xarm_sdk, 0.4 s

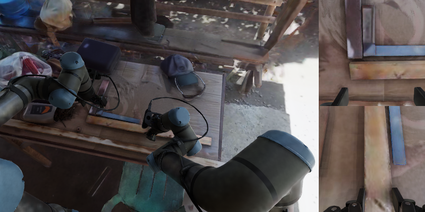R 498 51 29, 13 50 -85, 99 1 15, 41. L 509 313 145, 0 0 -100, 1 -100 0, 87. Camera 79 -97 992, 50 11 -86, 21 -98 0
right.set_servo_cartesian([498.3, 51.5, 28.7, 170.1, -29.8, 95.4])
right.set_gripper_position(396)
left.set_servo_cartesian([508.8, 312.7, 145.0, -180.0, -0.1, 0.3])
left.set_gripper_position(847)

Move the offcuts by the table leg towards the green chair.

right.set_servo_cartesian([505.7, 55.9, 29.0, 170.2, -29.8, 94.7])
right.set_gripper_position(73)
left.set_servo_cartesian([508.7, 312.6, 145.1, -180.0, -0.1, 0.3])
left.set_gripper_position(849)
